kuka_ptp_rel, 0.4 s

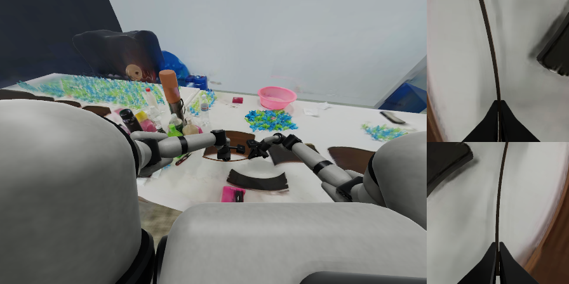R joints -15 34 -18 -85 -18 -9 -82, 506 -145 45, -12 57 -81, 97 23 1, 3. L joints -43 19 -68 -83 -11 43 -55, 492 -6 42, -1 -18 -98, -100 10 -1, 2. Torso joints 640. Base. Camera 63 61 632, 70 1 -72, 0 -100 -1

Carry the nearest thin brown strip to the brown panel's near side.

R: PTP_REL {A1 -3.97, A2 -2.57, A3 -2.91, A4 6.83, A5 -0.44, A6 -1.81, A7 1.23}
R: GRIP(0.0)
L: PTP_REL {A1 0.15, A2 -1.01, A3 1.01, A4 3.47, A5 -0.95, A6 -2.84, A7 -0.93}
L: GRIP(0.0)
